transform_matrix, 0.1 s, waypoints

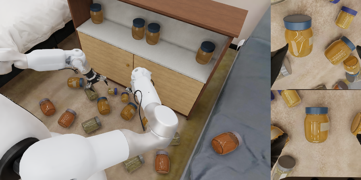R 584 -103 206, 13 17 -98, -1 -99 -17, 101. L 554 146 179, 15 -36 -92, 72 -60 35, 100. Camera 6 -415 1171, 53 29 -80, 51 -86 3
right matrix: 0.991 -0.015 0.130 0.584 -0.037 -0.985 0.168 -0.103 0.126 -0.171 -0.977 0.206; gripper: 0.101
left matrix: 0.676 0.721 0.153 0.554 0.717 -0.595 -0.362 0.146 -0.170 0.355 -0.919 0.179; gripper: 0.100

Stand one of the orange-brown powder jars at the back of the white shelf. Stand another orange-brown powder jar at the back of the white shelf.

right matrix: 0.988 -0.011 0.154 0.585 -0.036 -0.987 0.156 -0.089 0.151 -0.160 -0.976 0.175
left matrix: 0.679 0.734 0.018 0.543 0.696 -0.635 -0.337 0.145 -0.235 0.241 -0.941 0.155; gripper: 0.101
